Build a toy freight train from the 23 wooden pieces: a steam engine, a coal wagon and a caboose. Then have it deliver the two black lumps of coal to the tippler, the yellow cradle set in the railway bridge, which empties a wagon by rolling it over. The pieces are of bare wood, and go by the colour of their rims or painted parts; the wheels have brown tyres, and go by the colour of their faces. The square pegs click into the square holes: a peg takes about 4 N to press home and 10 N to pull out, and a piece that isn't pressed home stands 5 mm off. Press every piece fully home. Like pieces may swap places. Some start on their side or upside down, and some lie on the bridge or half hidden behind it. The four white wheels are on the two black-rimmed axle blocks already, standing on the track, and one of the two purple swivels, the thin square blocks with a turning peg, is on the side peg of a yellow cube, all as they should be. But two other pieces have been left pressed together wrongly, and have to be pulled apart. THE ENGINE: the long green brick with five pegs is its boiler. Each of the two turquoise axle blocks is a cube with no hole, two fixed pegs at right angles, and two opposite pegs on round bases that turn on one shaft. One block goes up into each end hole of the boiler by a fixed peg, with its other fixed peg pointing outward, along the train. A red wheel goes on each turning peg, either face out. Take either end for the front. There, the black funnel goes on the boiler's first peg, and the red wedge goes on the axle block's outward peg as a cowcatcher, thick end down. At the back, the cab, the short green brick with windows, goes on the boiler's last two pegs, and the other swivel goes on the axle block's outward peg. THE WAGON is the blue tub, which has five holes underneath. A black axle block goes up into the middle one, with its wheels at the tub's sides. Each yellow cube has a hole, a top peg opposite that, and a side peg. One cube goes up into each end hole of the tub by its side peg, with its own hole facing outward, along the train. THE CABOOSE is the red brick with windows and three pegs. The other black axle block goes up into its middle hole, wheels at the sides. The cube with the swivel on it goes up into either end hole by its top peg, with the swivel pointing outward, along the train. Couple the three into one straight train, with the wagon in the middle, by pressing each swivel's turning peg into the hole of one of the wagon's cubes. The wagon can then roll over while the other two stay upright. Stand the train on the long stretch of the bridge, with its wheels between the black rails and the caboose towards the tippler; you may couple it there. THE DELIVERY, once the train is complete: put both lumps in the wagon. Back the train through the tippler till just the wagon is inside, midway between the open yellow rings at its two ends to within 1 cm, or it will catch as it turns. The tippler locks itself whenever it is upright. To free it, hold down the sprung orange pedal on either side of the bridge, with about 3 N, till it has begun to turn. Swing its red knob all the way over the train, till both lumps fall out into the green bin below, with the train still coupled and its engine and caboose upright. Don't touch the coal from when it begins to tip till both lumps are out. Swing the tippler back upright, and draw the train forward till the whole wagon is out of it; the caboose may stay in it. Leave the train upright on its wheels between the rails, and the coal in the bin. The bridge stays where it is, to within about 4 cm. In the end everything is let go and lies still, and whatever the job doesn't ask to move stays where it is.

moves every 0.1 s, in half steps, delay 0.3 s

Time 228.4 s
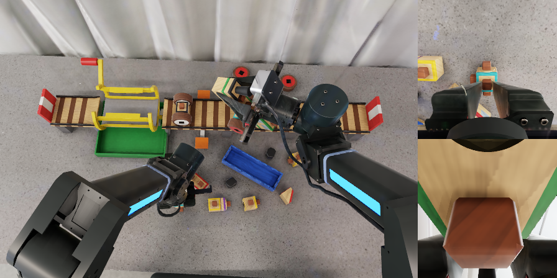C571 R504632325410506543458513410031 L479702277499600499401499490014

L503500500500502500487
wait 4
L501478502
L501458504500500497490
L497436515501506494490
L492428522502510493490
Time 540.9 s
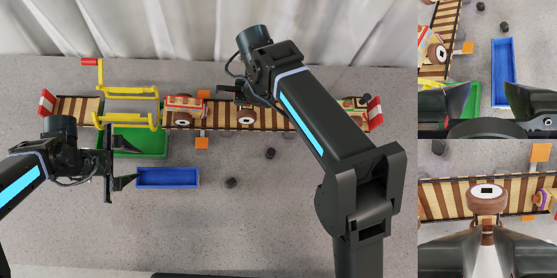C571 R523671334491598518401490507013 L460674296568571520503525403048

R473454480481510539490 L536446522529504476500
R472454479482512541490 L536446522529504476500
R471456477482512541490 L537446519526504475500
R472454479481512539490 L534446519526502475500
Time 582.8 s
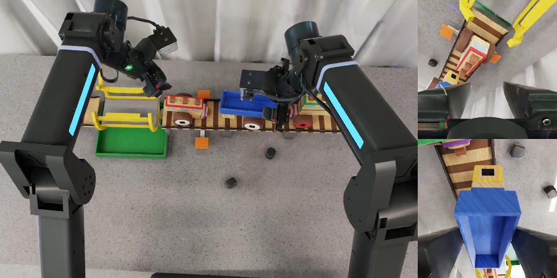C571 R531669330469595506483501401052 L472662342547587513454512588046

L500522482505536512500
L500516484502524509500
L501512486502520506500
L501514486501520507500
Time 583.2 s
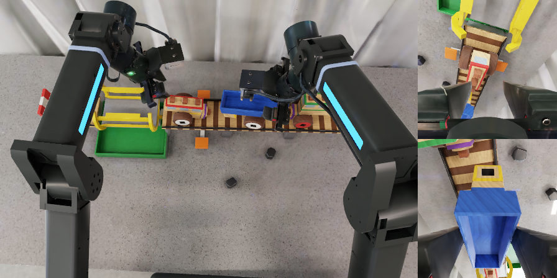C571 R531669331470595507483502401052 L472666339541591506477504597046

L503510487502518506500
L503510487502520506500
L503512487501522507500
L503508487499516506500
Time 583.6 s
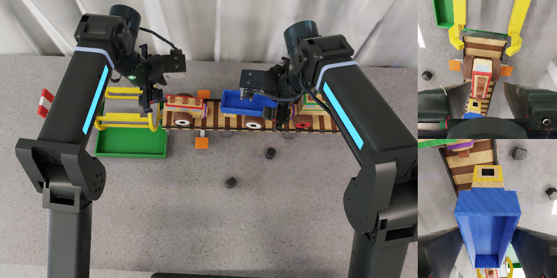C571 R531669331470595507483502402052 L471668338536593504490500600046

L504506489497508503500
L504504492
L502502493
L504502492
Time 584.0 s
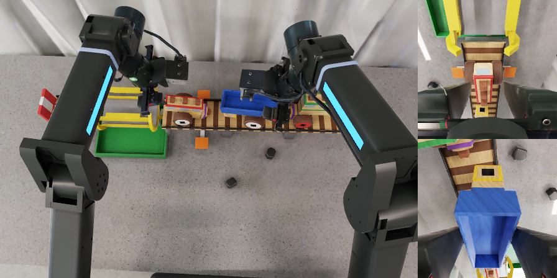C571 R531669331470595507483502402052 L471669337533594503501497600046

L504502492
L503502495
L503498497
L503498497
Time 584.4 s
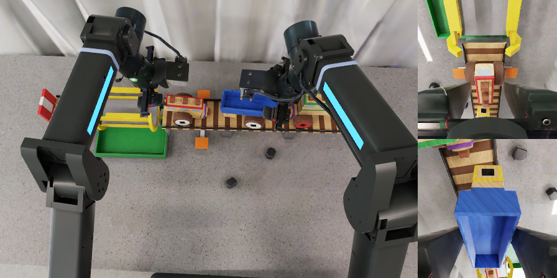C571 R531669331470595507483502402052 L471670337532595502502498600046

hold
hold
hold
hold
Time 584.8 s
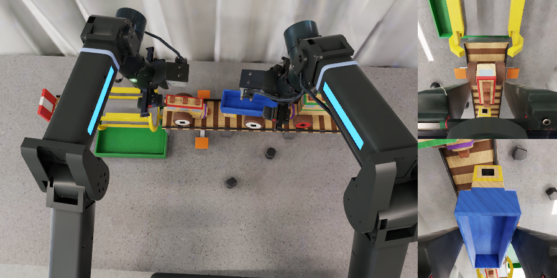C571 R531669331470595507483502402052 L471670336532595500502499600046

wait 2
L506514501
L511526501
L513526503
L509520505
L507518505
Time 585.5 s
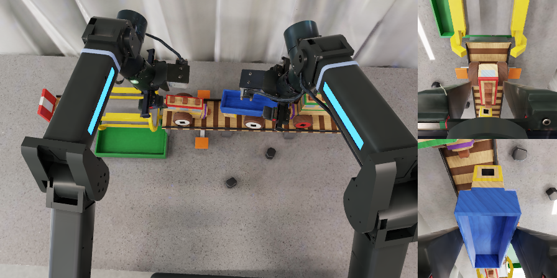C571 R531669331470595507483502402052 L472672335533594499502500600046

L505518503
L507518502
L504516502
L504516502
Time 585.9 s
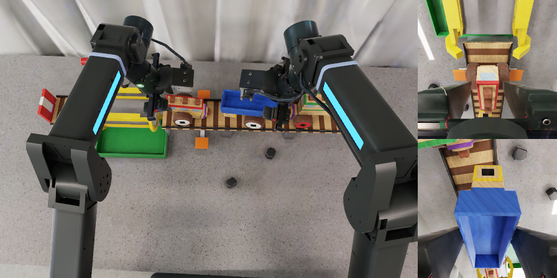C571 R531669331470595507483502402052 L474675336533594500502500600046

L503518500
L503516500
L501510502
L500508500
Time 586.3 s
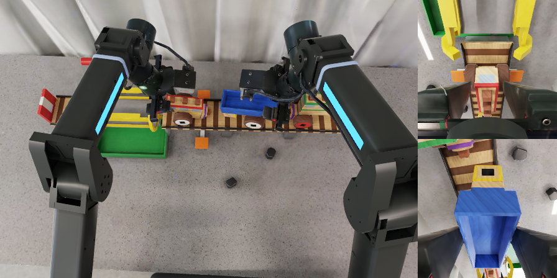C571 R531669331470595507483502402052 L475677336533594500502499600046

L500506500500500500460
L500506500500500500460
L500504500500500500467
L500502500500500500469
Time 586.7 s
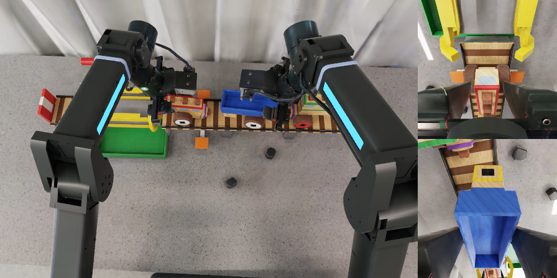C571 R531669331470595507483502402052 L475679336533594500502499600040

L498502501500500500469
L497502500500500500469
hold
hold
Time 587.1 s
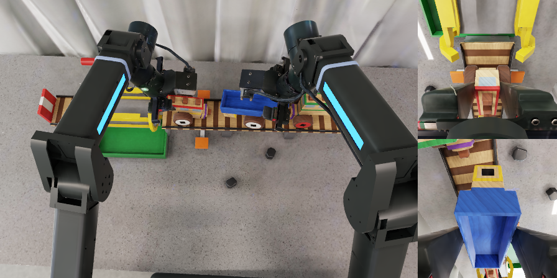C571 R531669331470595507483502402052 L475679336533594500502499600031

L494502499
L494502499
L494502499
L494502499
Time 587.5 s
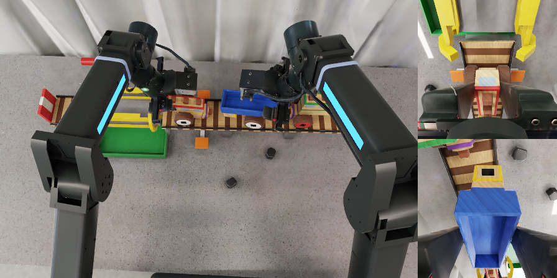C571 R531669331470595507483502402052 L476679336535594500502499600031

L496502501
hold
hold
hold
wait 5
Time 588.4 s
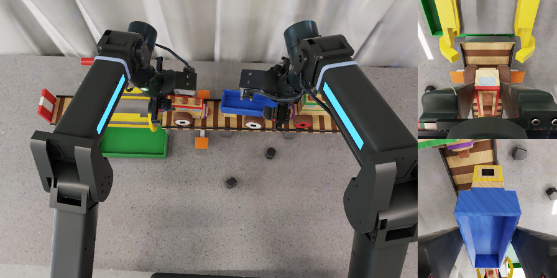C571 R531669331470595507483502402052 L475679336533594500502499600031

hold
L503490500
L504480499
R496502501 L510482497498500486490
R491504502498502501490 L517484499498500476490
R488506502 L526484500496502464490
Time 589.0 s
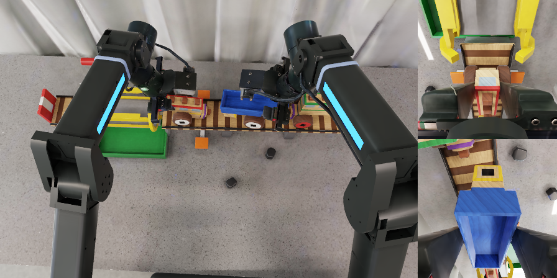C571 R531669331470595507483502402052 L475679336533594500502499600031

R487510500496504501490 L529484497496502461490
R483512498 L526482497499502470490
R479512497 L522480498500502482490
R483510496 L517478499501502489490
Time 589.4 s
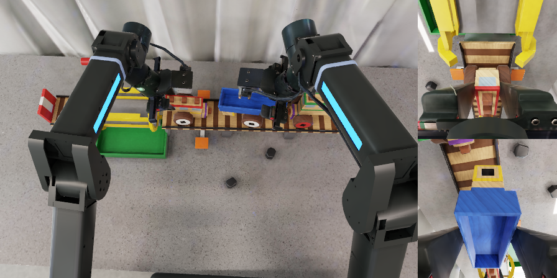C571 R530668331470595508482503402052 L475679336542591499502501600031

R486510496 L517478499500500490490
R493512498 L517478499501500489490
R493514498 L517478499501500489490
R497516503 L516480497501500492490
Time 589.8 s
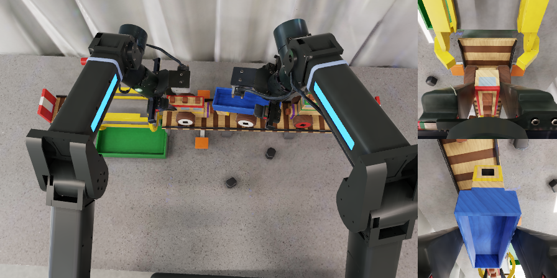C571 R527668332470595508481502402052 L476680336547588498502501600031

R501518507497500497490 L512482498501500494490
R502522509 L513486497499502493490
R504522507499502498490 L513490494498502494490
R503518503 L513492494498502494490
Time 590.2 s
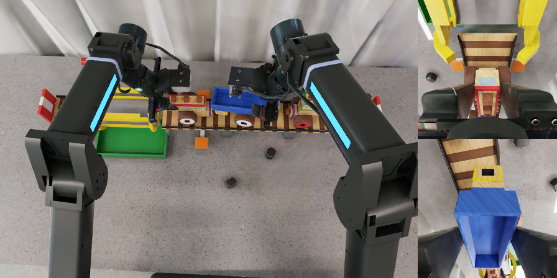C571 R526669332470595508481502402052 L477678336550587498502501600031

R503512503 L513496494498502494490
R498510501 L513496494498502494490
R496510501 L512496495499502493490
R494514505498494507490 L510498497
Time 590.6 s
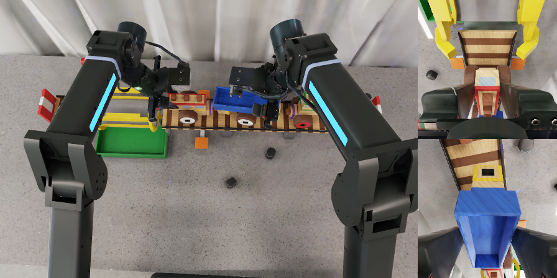C571 R527671334473596508480503402052 L477677336550586498502501600031

R495520509497486513490 L510498497499502496490
R496522511498476523490 L507498499
R493524511497470531490 L504500499500500497490
R488522502496474529490 L501506502
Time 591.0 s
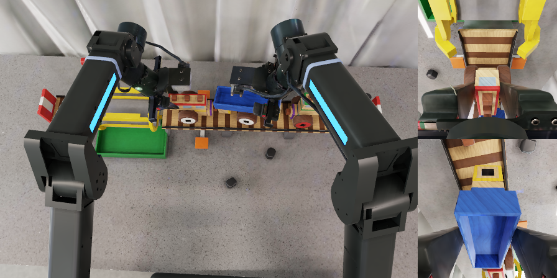C571 R528672335472596508481503402052 L478677336551586498502501600031

R482518494496478524490 L500510503501500502490
R480514491497486515490 L498512504
R478518489495492512490 L498518504
R476520486493494511490 L501522504
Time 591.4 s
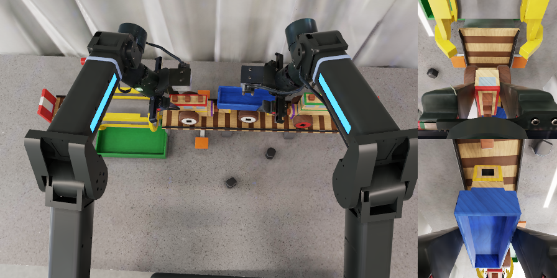C571 R529675338460591504493501400052 L478677335552585497502502600031

R473520486493494514490 L503522503502500499490
R463518484493494516490 L508516501502502496490
R456518482493492519490 L516512497501502492490
R447518479493490519490 L526508494499506493490
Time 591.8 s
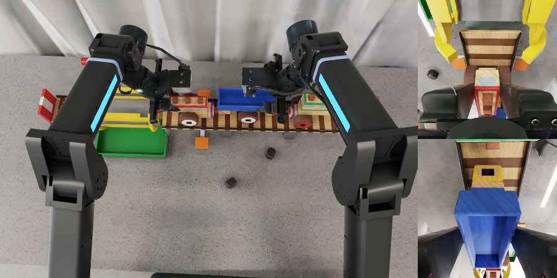C571 R529677338458591503496502400052 L478679335552585497502502600031

R441518476491486518490 L536506493498510494490
R438518476490486519490 L541506490498510494490
R434520471490488519490 L545504489499508493490
R430518469490490519490 L550504485498506491490
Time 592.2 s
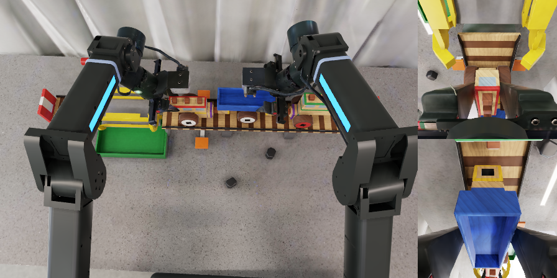C571 R529677338456590503497502400052 L478680335553585497503502600031

R426520468488490520490 L556502482496506493490
R426520468487490519490 L556502482496506493490
R429520468488492520490 L554502481495504488490
R431520467488494523490 L553504482496502485490
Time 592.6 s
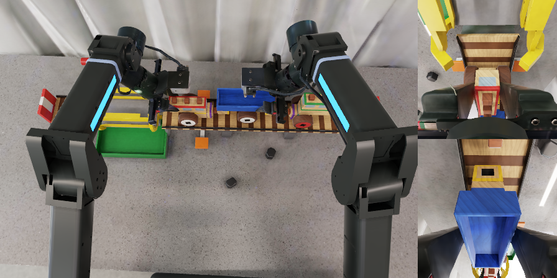C571 R528677338456590503498502400052 L478680336553585497504501600031

R432520468488490523490 L553502482496506483490
R433520470486488524490 L553502485495508481490
R432520468486488524490 L554502484494510484490
R430520469488488523490 L554500484494508484490
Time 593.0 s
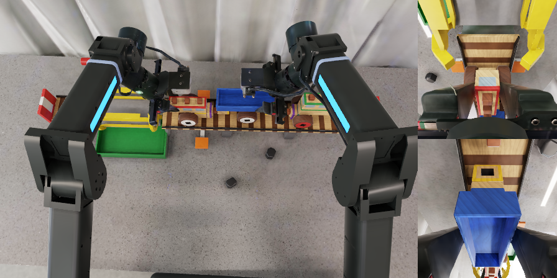C571 R528677338457590504497503400052 L478680336552586499502500600031

R430520469488488523490 L554502484494508484490
R430520469488488523490 L554502484494508484490
R432520468488488523490 L554502484494506484490
R430520469488488523490 L554502484494506484490
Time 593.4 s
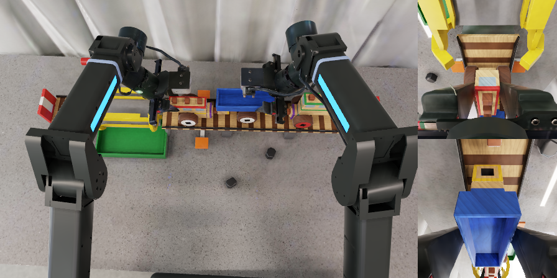C571 R528677338457590504497503400052 L478680336551586498503501600031

R430520469488488523490 L554502484494506484490
R432520468488490523490 L554502484496508483490
R432520468488490523490 L554502484497508484490
R430520469488488523490 L554502484494506484490
R430520469488488523490 L554502484494506484490
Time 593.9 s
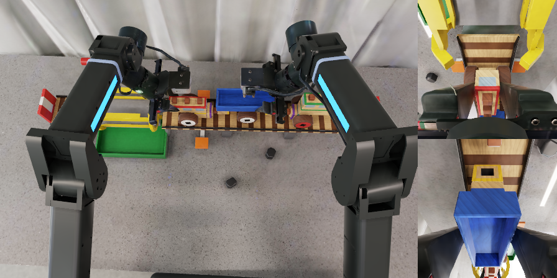C571 R528677338457590504497503400052 L478680336551586498503501600031

R454516473490492519490 L539500488495504488490
R472512479490494516490 L529498491498502491490
R485510482490494513490 L520496493498502494490
R494508484491496510490 L513496497497500497490
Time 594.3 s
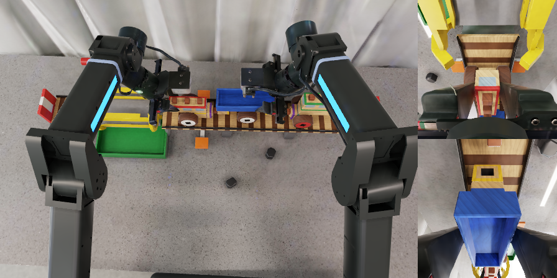C571 R528677338457590504497503400052 L478680336551586498503501600031

R501508486492498509490 L507496499500500500490
R505506488494498505490 L501498502
R505506491495500504490 L495498504501498502490
R502506490494500502490 L491498505
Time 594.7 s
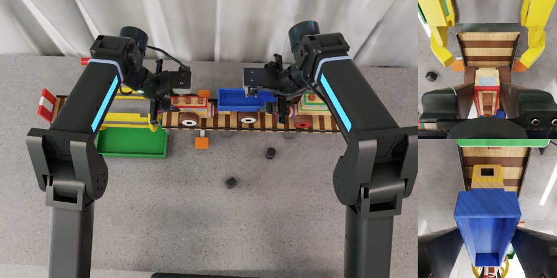C571 R529677338455589503498502400052 L478680336552585498503501600031

R508498491494500502490 L491490505
R515488490 L490480503
R511490491 L490486503
R504496492 L490492503499498506490
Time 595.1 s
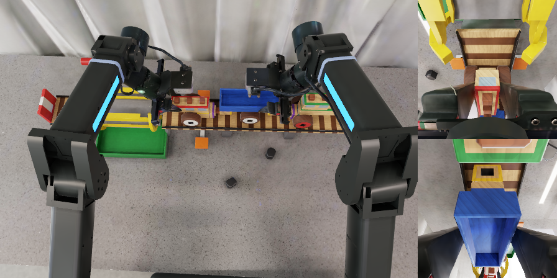C571 R530677338454589503498502400052 L479680335553585497503501600031

R498500494 L488498505501498507490
R496500495 L488504505501498507490
R495500494 L488510502499498506490
R495500494 L487510500499498506490
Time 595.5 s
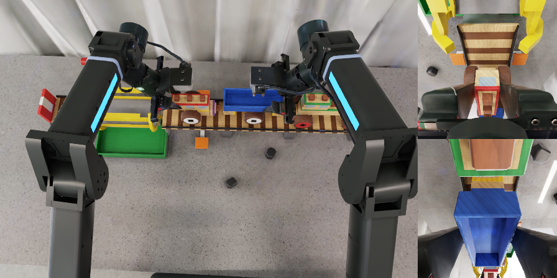C571 R532676337455589501497500400052 L480676336553585498503501600031

R496500495 L488508502499498506490
L488506502499498506490
L493502504
L495502504
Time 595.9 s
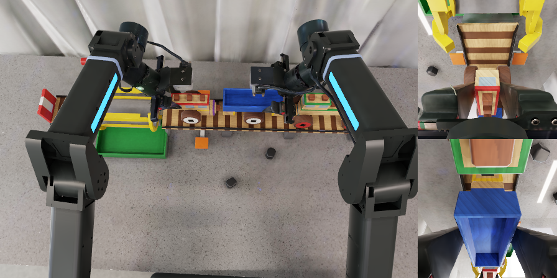C571 R532675337454589501498500400052 L479676336553585498503501600031

hold
hold
hold
hold
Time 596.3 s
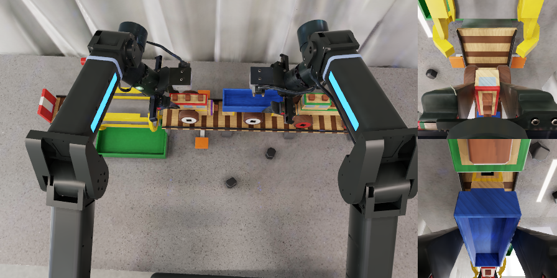C571 R532675337454589501498500400052 L478677336551586498503501600031

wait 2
R496494493501506494490
R493486485500514487490
R490478485502518483490
R490476491503520482490
R497480490502522480490
R498482488502522480490 L499500498
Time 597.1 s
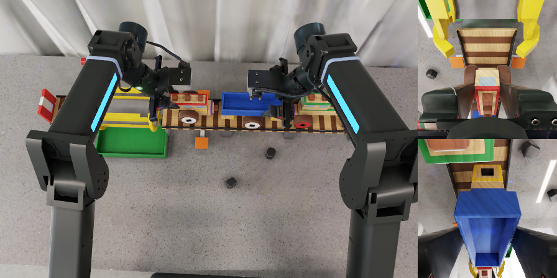C571 R531675334456590500495497400052 L478677336551586498502501600031

R493486495501516486490
R487490503504508492490
R491496508503504495490
R494496508505504496490
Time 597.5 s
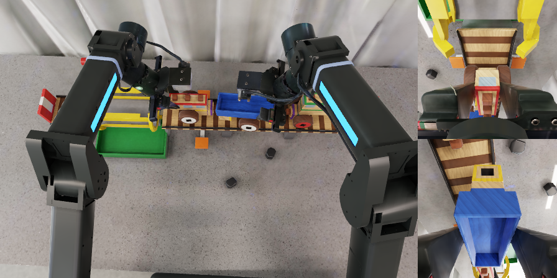C571 R528671330466594504484498401052 L478677336551586498502501600031

R496498511503504497490
R495502512 L503496500
R497506515 L504494499
R501514517505502496490 L507494496
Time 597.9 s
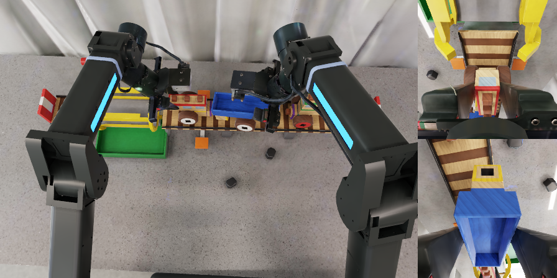C571 R526670329468595505482499402052 L478678336551586497502502600031

R503516519503502495490 L510492497
R505516522503504495490 L512492498501502494490
R506512516505504496490 L513494497
R509508511503504495490 L512494495501502494490
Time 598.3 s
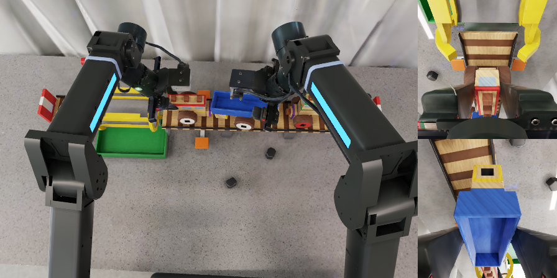C571 R526671331468595505482499402052 L477677336550587498502501600031

R509508511503504495490 L512492495501502494490
R507506512503504495490 L513490497499502493490
R508510516503496500490 L512492498499502493490
R509514521504490507490 L512492498
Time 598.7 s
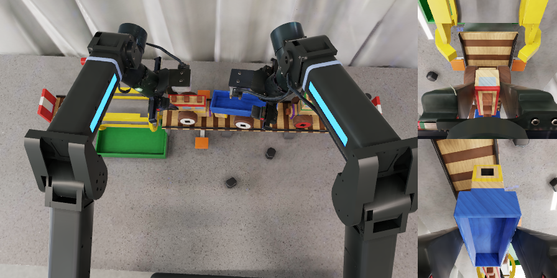C571 R525672332468595506481500402052 L477678336550587498502501600031

R511522522503482516490 L510496497499502496490
R509524524504476520490 L507498496
R505522519503478519490 L506502498500500497490
R502518512503482513490 L503508500
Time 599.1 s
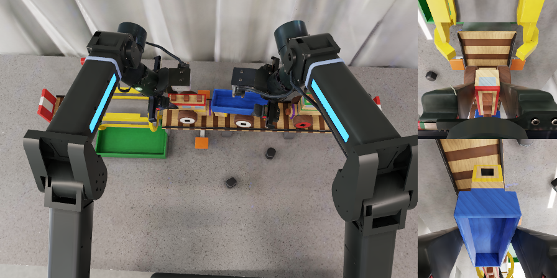C571 R526673333463593504486499401052 L477677336550587499502500600031

R498518507502490506490 L503512500
R497518505 L503514503
R491520502 L505516503
R488520502501498504490 L507516502500500497490
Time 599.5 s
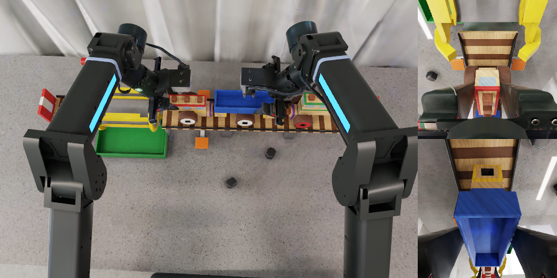C571 R527676336453588500497498400052 L477678336550586499502500600031

R482518500501498507490 L514514498498502491490
R472514497500496510490 L520512496497504487490
R464510494498494510490 L530506496497506487490
R461508491496492508490 L540504492498508488490
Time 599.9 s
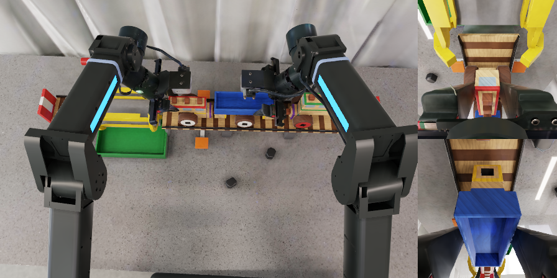C571 R527678336452588499498498400052 L477679335550587498502501600031

R457508489496490508490 L544502490498510488490
R457508486495492507490 L547502487497508490490
R453508484496494508490 L553502485497506490490
R448508481495494509490 L557502484497506490490
